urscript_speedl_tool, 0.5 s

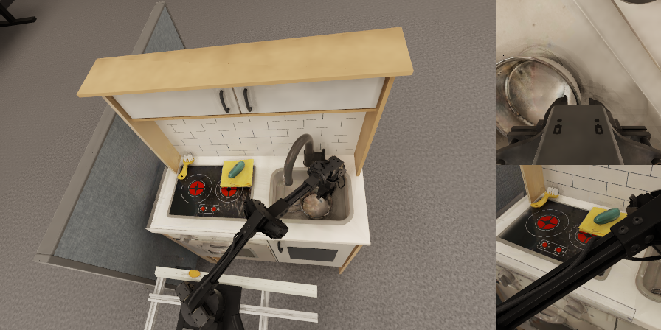R 96 802 340, -12 99 -11, 73 16 66, 23. Camera 764, -17 85 50, 98 19 0

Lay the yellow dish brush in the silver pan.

speedl(in_tool([-0.001, 0.004, -0.050, 0.00, 0.01, 0.00]), a=5)
rq_move(141)
